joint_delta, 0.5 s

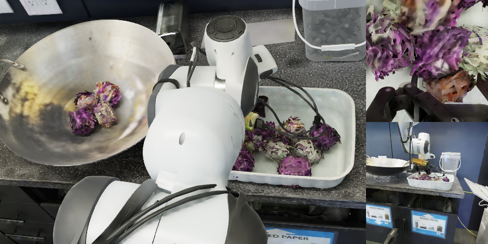R joints -14 54 15 -75 -13 140 16, 794 -28 41, 20 6 -98, 23 97 11, 79. Camera 158 -196 873, 56 29 -78, 20 -96 -21

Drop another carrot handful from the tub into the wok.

R515548489561488507505499
